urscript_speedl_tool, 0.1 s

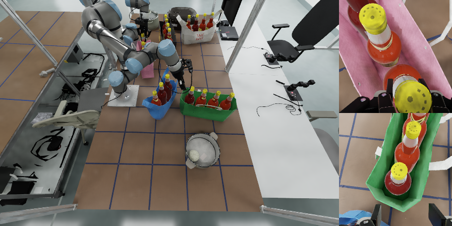R 101 681 610, 37 93 4, 11 0 -99, 66. L -238 753 1235, -14 92 -36, -94 0 35, 37. Camera 1007, 1 86 50, 100 -1 0

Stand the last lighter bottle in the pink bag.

speedl(in_tool([0.000, 0.000, 0.000, 0.00, 0.00, 0.00]), a=5) # right
rq_move(62) # right
speedl(in_tool([-0.006, 0.000, 0.015, 0.00, 0.00, 0.00]), a=5) # left
rq_move(253) # left
